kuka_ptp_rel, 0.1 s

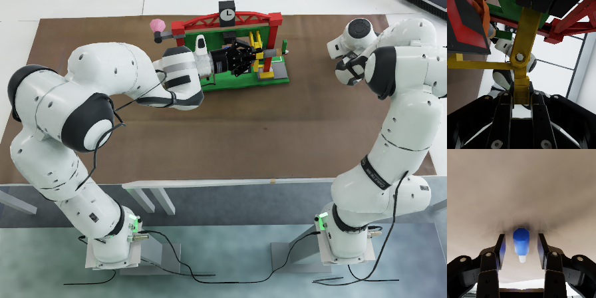R joints -3 25 -9 -119 -42 170 -117, 679 -519 16, 43 -25 -87, 52 85 1, 42. L joints -49 6 9 -127 -130 125 39, 479 -106 262, 25 -97 -4, 27 3 96, 21. Camera -249 16 1089, 42 0 -91, -2 -100 -1

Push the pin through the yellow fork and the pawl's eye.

R: PTP_REL {A1 0.01, A2 0.01, A3 -0.02, A4 0.02, A5 -0.15, A6 -0.03, A7 0.12}
R: GRIP(38.8)
L: GRIP(0.0)
